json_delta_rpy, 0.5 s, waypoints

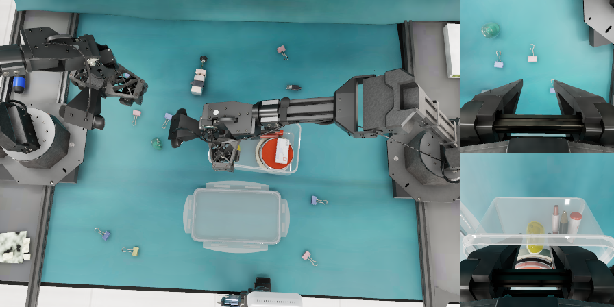R 13 2 25, -3 -22 -97, 100 -8 -1, 35. L 95 269 123, 0 1 -100, 26 97 1, 45. Camera -237 -1 969, 24 1 -97, 4 -100 0

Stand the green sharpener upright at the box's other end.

{"right": {"position": {"x": 2.1, "y": -1.5, "z": 79.4}, "rotation": {"roll": 1.2, "pitch": -0.2, "yaw": 0.2}, "grip": 0.55}, "left": {"position": {"x": 0.1, "y": -0.1, "z": 0.2}, "rotation": {"roll": 0.0, "pitch": 0.1, "yaw": 0.1}, "grip": 0.72}}
